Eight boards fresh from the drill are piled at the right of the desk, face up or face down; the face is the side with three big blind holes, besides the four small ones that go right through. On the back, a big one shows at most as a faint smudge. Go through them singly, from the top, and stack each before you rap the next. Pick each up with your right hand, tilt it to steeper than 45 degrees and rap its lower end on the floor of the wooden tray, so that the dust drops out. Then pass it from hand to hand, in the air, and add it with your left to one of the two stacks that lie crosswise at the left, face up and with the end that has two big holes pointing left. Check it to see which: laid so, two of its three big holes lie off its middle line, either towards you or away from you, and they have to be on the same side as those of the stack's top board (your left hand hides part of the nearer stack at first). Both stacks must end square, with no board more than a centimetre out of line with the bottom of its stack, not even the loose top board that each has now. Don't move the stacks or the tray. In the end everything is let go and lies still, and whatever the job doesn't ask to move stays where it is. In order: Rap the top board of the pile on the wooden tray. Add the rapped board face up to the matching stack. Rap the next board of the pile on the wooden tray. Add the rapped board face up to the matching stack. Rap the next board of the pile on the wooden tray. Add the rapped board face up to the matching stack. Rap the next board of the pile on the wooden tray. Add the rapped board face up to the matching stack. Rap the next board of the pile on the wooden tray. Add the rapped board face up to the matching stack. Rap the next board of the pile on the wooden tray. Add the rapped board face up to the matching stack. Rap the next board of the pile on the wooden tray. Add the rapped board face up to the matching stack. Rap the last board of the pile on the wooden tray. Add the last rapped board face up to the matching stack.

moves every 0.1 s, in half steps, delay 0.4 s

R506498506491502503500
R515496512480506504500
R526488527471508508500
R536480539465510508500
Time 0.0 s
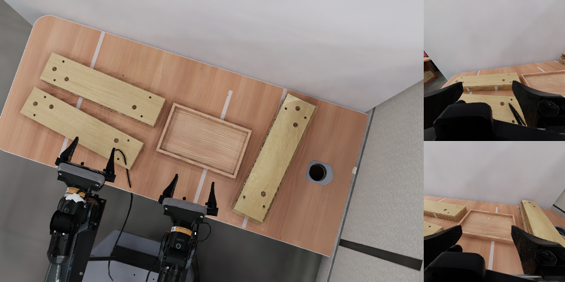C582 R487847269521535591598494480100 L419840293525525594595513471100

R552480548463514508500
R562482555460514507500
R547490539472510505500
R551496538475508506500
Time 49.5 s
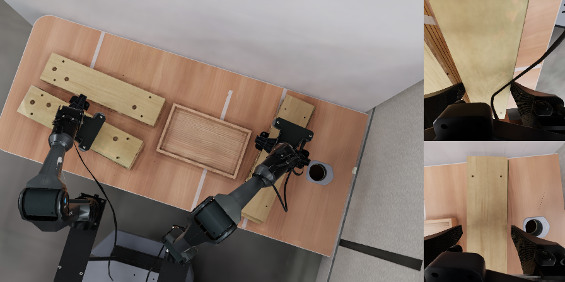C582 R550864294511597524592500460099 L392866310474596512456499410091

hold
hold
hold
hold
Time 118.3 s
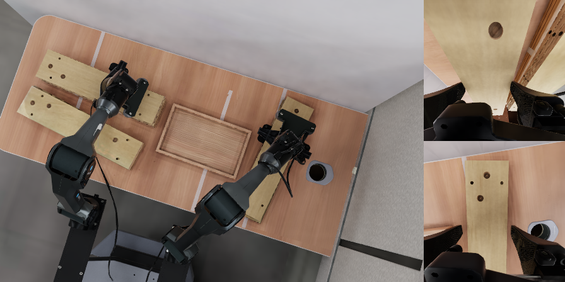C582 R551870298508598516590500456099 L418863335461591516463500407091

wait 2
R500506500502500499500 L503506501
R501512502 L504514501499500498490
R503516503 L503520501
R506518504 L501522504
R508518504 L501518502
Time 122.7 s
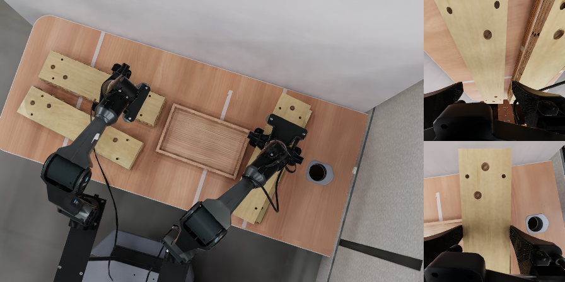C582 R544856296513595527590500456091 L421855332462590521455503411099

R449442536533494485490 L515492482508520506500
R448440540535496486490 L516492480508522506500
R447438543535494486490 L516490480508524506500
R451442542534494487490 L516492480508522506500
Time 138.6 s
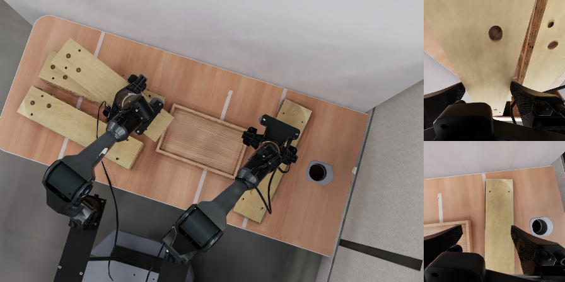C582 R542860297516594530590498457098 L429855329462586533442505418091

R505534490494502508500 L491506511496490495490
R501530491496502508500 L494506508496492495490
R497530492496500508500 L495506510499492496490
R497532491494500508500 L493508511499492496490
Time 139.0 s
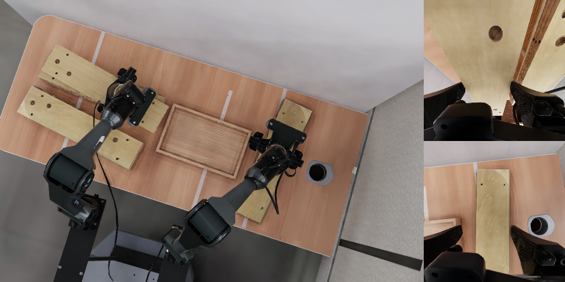C582 R546866294514595526591499458098 L423858331461589523453502412091

R499532492494500508500 L490508509499490496490
R499532492496502506500 L492508509496490495490
R499530490496502506500 L494506508496492495490
R495526491496500506500 L499504509499494496490
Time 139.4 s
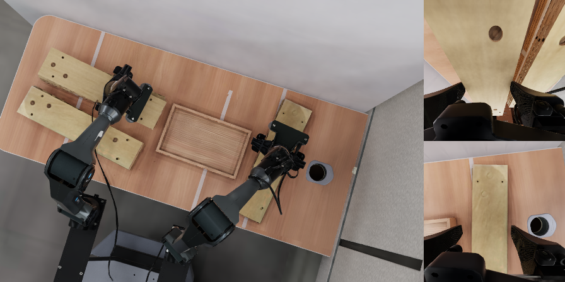C582 R548868293512596525591499458099 L421859332461590518458501409091

R493524492496500506500 L503500508
R491522492496500506500 L506500506
R491522492496500506500 L506498504
R491520492496502506500 L506498504
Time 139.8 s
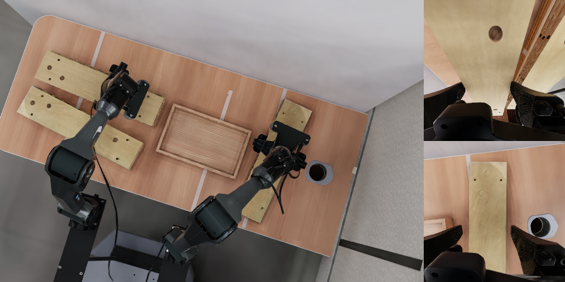C582 R549870293512596524591500458099 L419861333461591514464499407091

R491520492496500506500 L506498504
R494518494497502505500 L506498504
R494512494 L505498503
R494508496 L503500503
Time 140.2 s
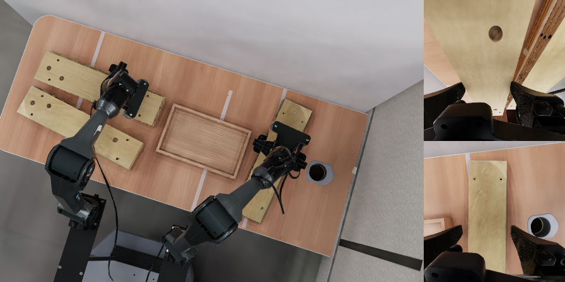C582 R549870293512596524591500458099 L419861333461591514464499407091

R497504499
hold
hold
hold
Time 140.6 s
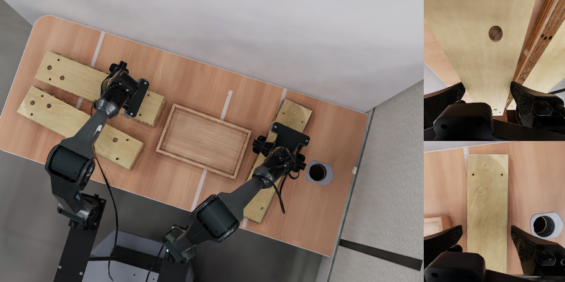C582 R548872292510597523591501458099 L419861334462591514464500407091

hold
R500506500 L500508506500504500490
R498512501499498498500 L499514511500506500490
R498518501 L499522511
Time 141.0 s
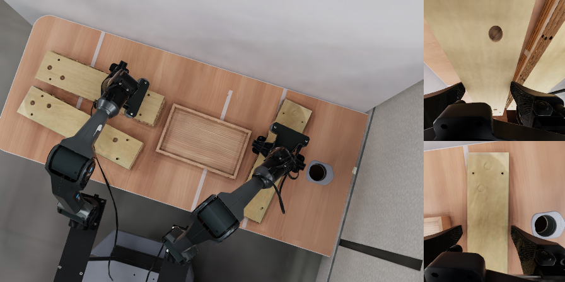C582 R548873292510597523590501457099 L419861334462591514464500407091

R499518503 L500524506
R499518503 L499518503
R497518503 L495512497
R497512503 L495508497
R497506503 L495508497
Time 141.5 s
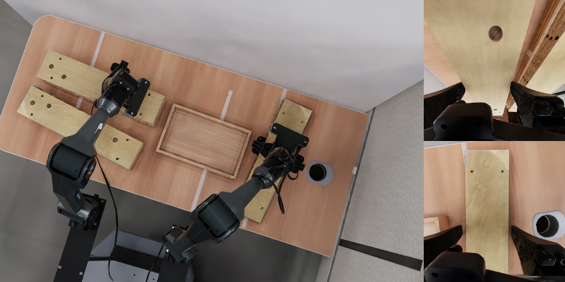C582 R548875292510597523590501457099 L420863335463592515463500407091

R497500503 L495506497
R497498503 L495506497
R497500503 L495506497
L497504499
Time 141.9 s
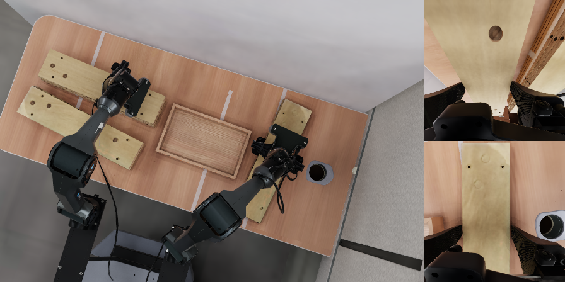C582 R548877291510597522590501456099 L420864335463592515462500407091

R499500503500498500460 L499502498500500500514
R499500503500498500460 L499502498500500500509
R501500502500500500460 L497502499498500501508
R501498502500500500460
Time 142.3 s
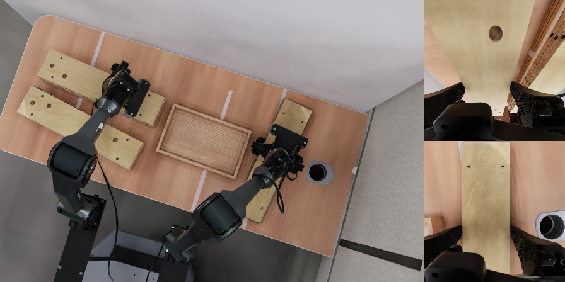C582 R548877291510597522590500457099 L419864335462591515462499408091

R501490502500500500460 L499492498
R501484502 L501484497
R501460502 L501460497504498499500
R501436502 L502438499507498496500
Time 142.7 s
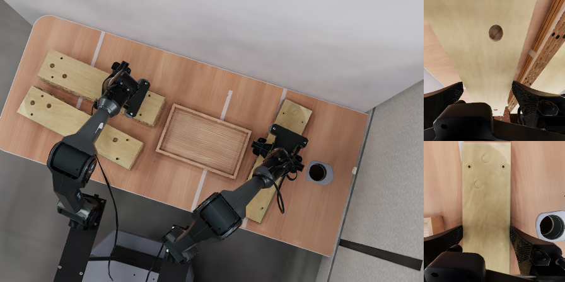C582 R548877291510597523590500457091 L419864335462591516461500408099

R501442502 L503446501507500496500
R505454503 L504466501
R505474503 L504486499
R504480501 L504492499
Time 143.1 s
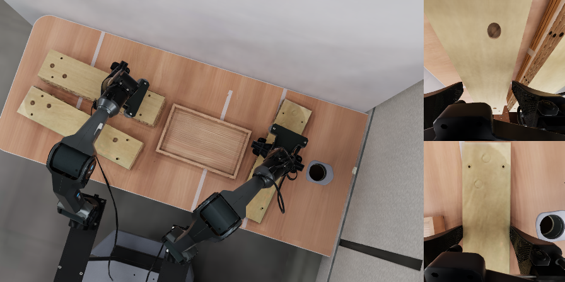C582 R548876291509597522590501457091 L419862335462591516462500407099

R504480501 L504492499
R505480503 L504492499
R505482503 L502494499
R505488503
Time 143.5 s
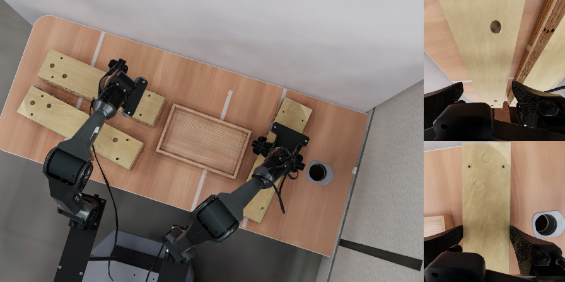C582 R547872292508597522590502457091 L418858335463591518461503408099

R502494499
hold
hold
hold
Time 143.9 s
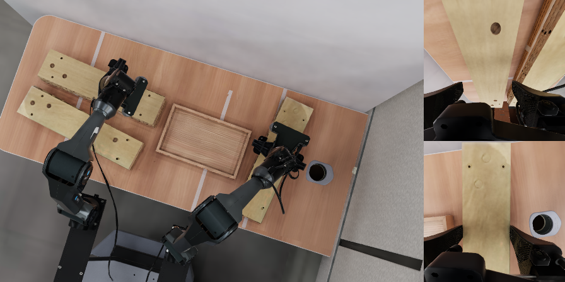C582 R548870292510597522590501457091 L419857335463591518462503408099

hold
R486484496503498497490 L505492496504502499500
R470466493508498493490 L510486491506504498500
R455446498517498488490 L516478484509506495500
R449438506523498486490 L520478477509508495500
R462450513522498489490 L519486481507508496500
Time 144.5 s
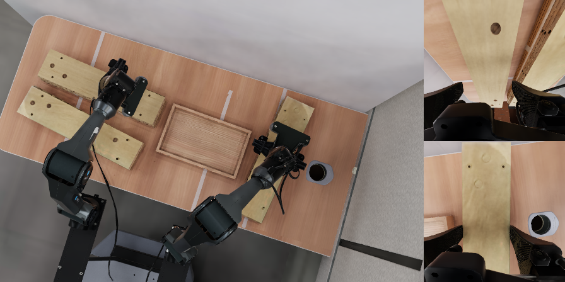C582 R548869292510597523590501457091 L419856335463591518462503408099

R461450521523498488490 L520486479509508495500
R457446529527498487490 L522484478510510492500
R455446530527498487490 L524482477510510492500
R455442536531498486490 L524478477510510492500
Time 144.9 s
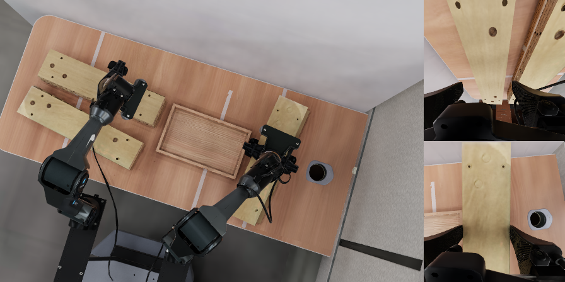C582 R541860291515594530591498459091 L420852333466591523460508409099

R454440538534500487490 L525478475512510492500
R454440540534498487490 L525478473512510492500
R453438543536498488490 L524478471512510492500
R454438545538498487490 L524476471512512492500
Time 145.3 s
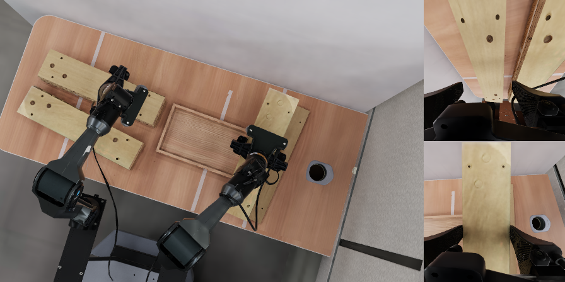C582 R533852294521589541592497461091 L422847330470591529456514411099

R457440542536498488490 L525476473513512494500
R456438544536496488490 L524474471514512491500
R454436545539496489490 L523472469516512491500
R459442541537496490490 L520474472515512493500
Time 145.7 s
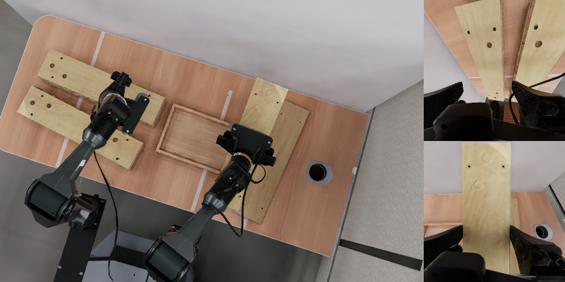C582 R525842299525579556593496463091 L425842325475590536453521415099

R459440543539496489490 L522472472516512492500
R456436544543496490490 L522470470516514492500
R464444539537496492490 L519476475515512493500
R463440540541494489490 L518472471516514491500
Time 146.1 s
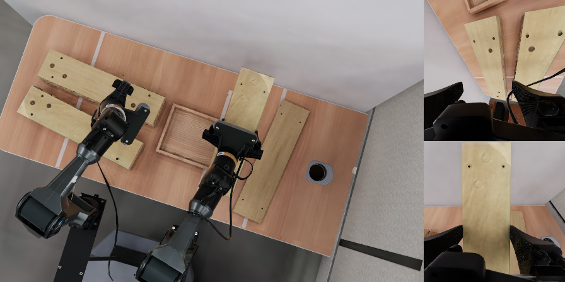C582 R516834305527567570594497466091 L429836320482588544449530419099

R457436542546492487490 L520466466518516490500
R449438544551492487490 L521460461521518487500
R451438544553492489490 L522456459523518486500
R461456536547494491490 L518458460523518486500
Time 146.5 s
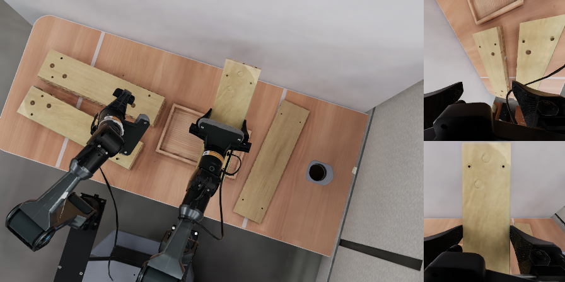C582 R508826311526552581595500470091 L431831315489585552446538425099

R468474530541494489490 L517458461520518485500
R482516521527498491490 L512458460520518485500
R494546513515500495490 L510458461520520485500
R503566508509500497490 L506460462518520485500
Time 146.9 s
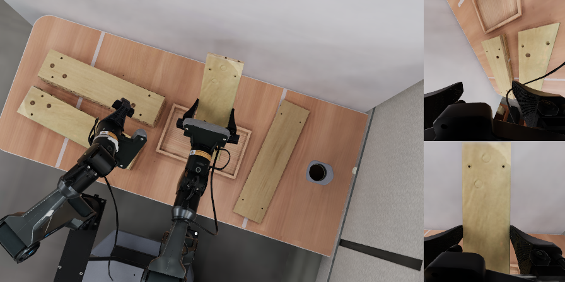C582 R499819318524530592597501475091 L434823308501579561442550436099

R504572507508500497490 L503462465518520485500
R502514506509500497490 L501460466518520485500
R501460504508500497490 L499460466518520485500
R503434501 L496460468518518485500
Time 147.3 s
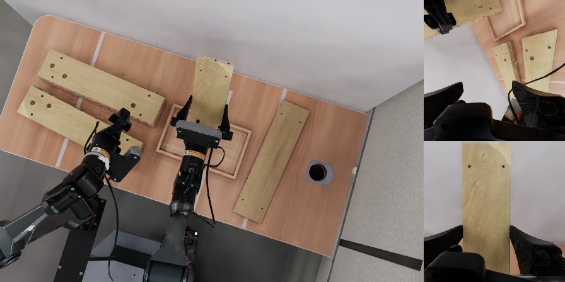C582 R496824320523520595597500477091 L436815301516571569442563449099

R505410503 L492460469518518484500
R489404499506498504490 L486458471518516484500
R474410492504494511490 L484458472518516484500
R456424483499490517490 L482458478515518482500
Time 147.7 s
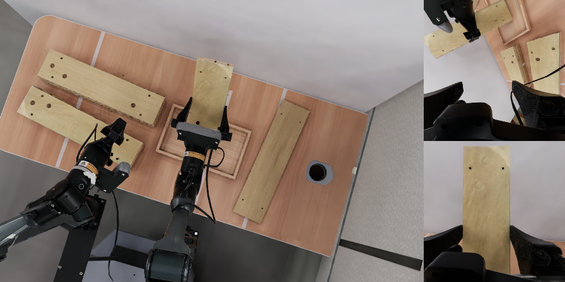C582 R496827320522519596597500478091 L436807295531561573443574463099

R467450488500492513490 L488472489511510488500
R482470496502496506490 L497484497506504494500
R498484501 L505492496506500500500
R479468494503494508490 L504478486510504492500
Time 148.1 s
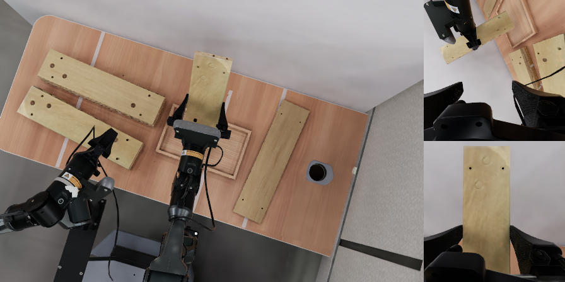C582 R493814319519520596598504480091 L433799290545550574448582476099

R474460492503492509490 L505474484511508490500
R456448483501488516490 L507460477516514486500
R446444476501486523490 L504456475516518484500
R446448476501486521490 L499458479514516485500
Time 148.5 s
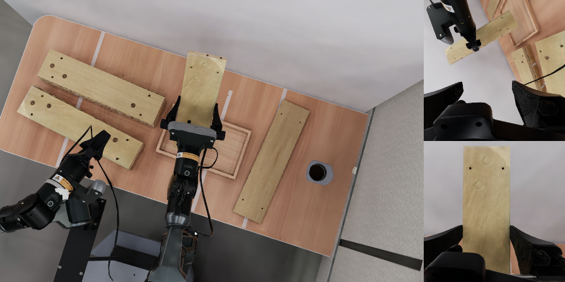C582 R489811318514523596598508483091 L430797289546547575450584479099

R443448473499484523490 L496458480514516485500
R440448471497484524490 L491460484512514485500
R442450471499484523490 L491464484513512487500
R439450468498482526490 L489462487512514485500
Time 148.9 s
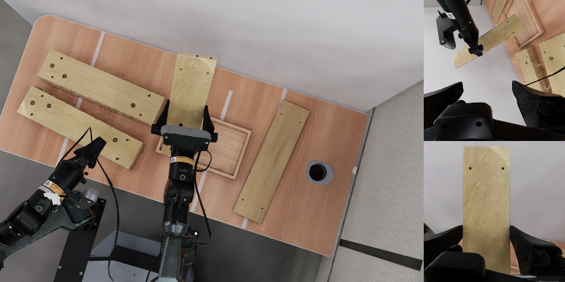C582 R481805314504526596598516491091 L430793285554539574454588487099

R438450466498480526490 L489460487512516485500
R439452468498482526490 L489462487513516487500
R436450466501480527490 L488460489513516487500
R436448464499478530490 L488460489513518487500
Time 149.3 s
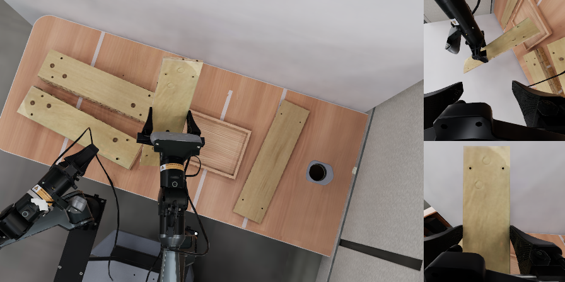C582 R471799309492530595596529499091 L428787282563530572459591497099

R443452468501480527490 L489464493513516487500
R440450465501478527490 L487462494513516487500
R439448461501478529490 L486460496513518487500
R448454469500480525490 L489464497511516488500
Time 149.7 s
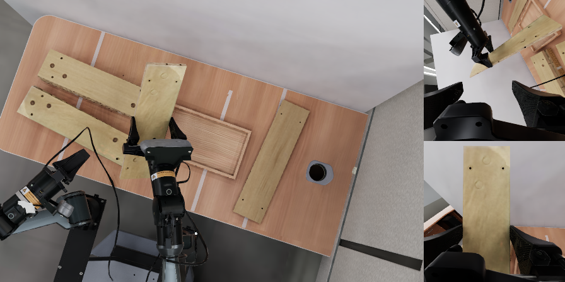C582 R460793302477531592590542509091 L426782279571521567466594506099

R446452465499478530490 L489464499513518487500
R441450463500476532490 L487460500514520485500
R450454470501480527490 L490466501513518487500
R449450466501478527490 L488464502513518487500
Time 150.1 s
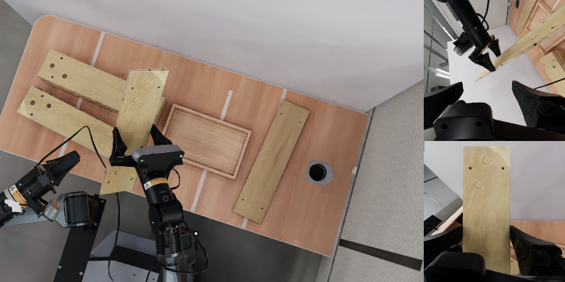C582 R450787296461529588582555518091 L423776277579513560474595515099

R446448463499476530490 L489462504512520485500
R456456470500480525490 L493468504511516488500
R453454467499476530490 L492466507510518486500
R448450463498474532490 L490462508512520485500
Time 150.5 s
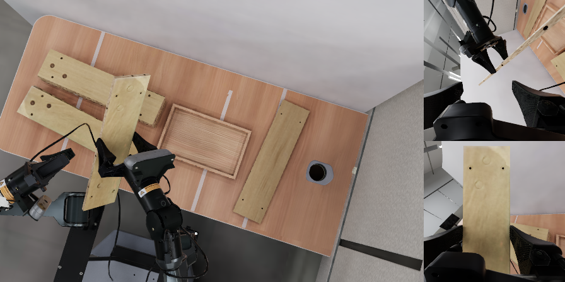C582 R441781289446524580569567527091 L420771277586503551483596523099

R461458471500480525490 L493468504511516488500
R460454469499478528490 L494468506511516488500
R460454469499478530490 L496470508511516488500
R464458474498480526490 L497472505509514489500
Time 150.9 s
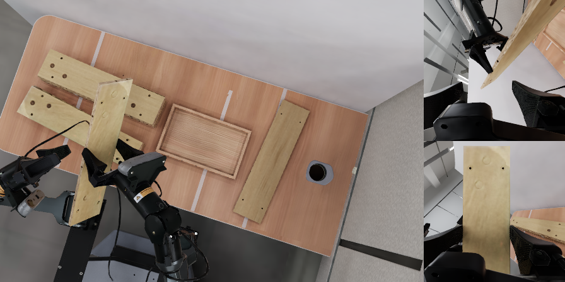C582 R434776283434518573557576532091 L418767278590495542492595529099

R467460477497482524490 L497474505509514489500
R472464480497482522490 L497476505507512489500
R473468483497484522490 L499476504507512489500
R477472489496486520490 L501476504507510489500
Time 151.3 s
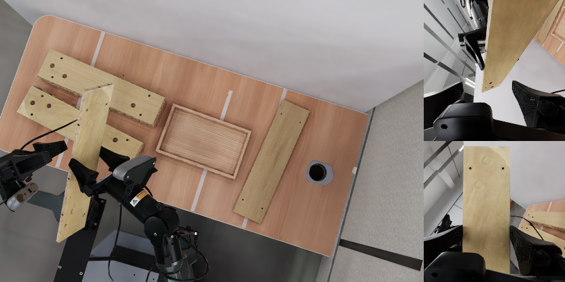C582 R427771277424509564541583537091 L417763279594488533500594533099

R484480497496490514490 L503480501506506492500
R488484502496492512490 L503482501506506492500
R487484500497492509490 L504482499506506492500
R487482498497492511490 L504482499505506490500
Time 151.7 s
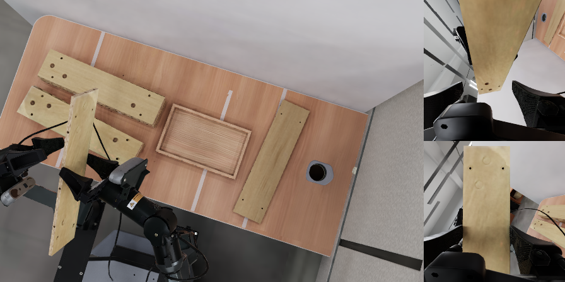C582 R423766273417502556529587539091 L416761280595484526506593536099

R485482499497492511490 L504480499505506490500
R485482501496492512490 L504482499504506492500
R489486504496494512490 L506484498504504494500
R492488507497496509490 L506484498504504494500
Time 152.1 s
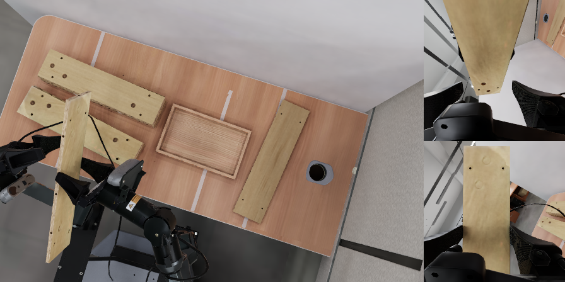C582 R421764270415498552523589540091 L415760280596482523509593537099

R495490510498498507490 L504486499503502495500
R496494512 L504486499503502495500
R496496514 L504486499
R498496513 L504488499
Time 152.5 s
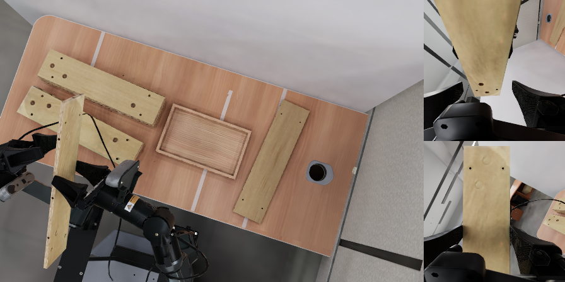C582 R419762268413495549517590540091 L415760280596480521511592538099

R499496511 L503492497
R500496506 L503496497
R501496504 L503498497
R501496504 L504500499
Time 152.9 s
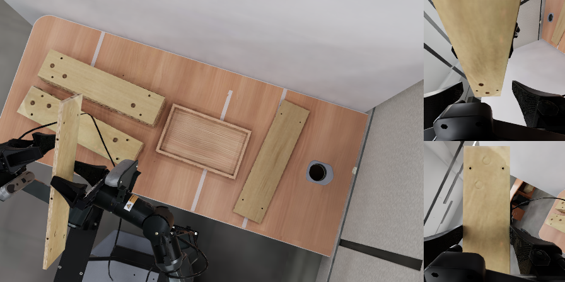C582 R419761268412494548516590540091 L415759281596478520513591538099

R501498504 L504500499
hold
hold
hold
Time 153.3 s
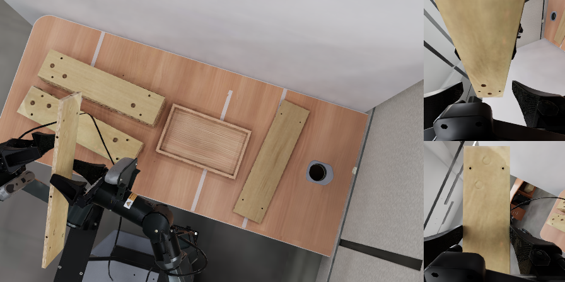C582 R418761269412494547515591539091 L415758281595477520514591539099

hold
L506500498500498500500
L511500496500496500500
L513500496
L519502494
L521504493
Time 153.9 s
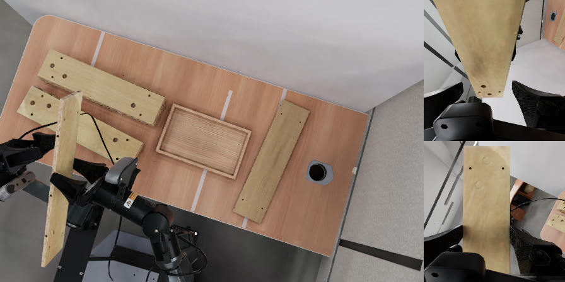C582 R419761270413493548515591539091 L416758280595477520514591539099

L519506494
L518506492
L520506491
L519506494
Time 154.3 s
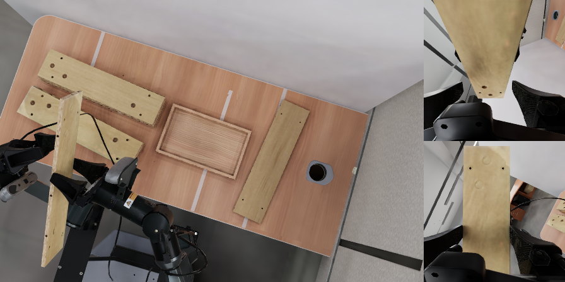C582 R419761270413493548515591539091 L417757280595476521514591538099

L519506494
L521506493
L517506494
L513506494
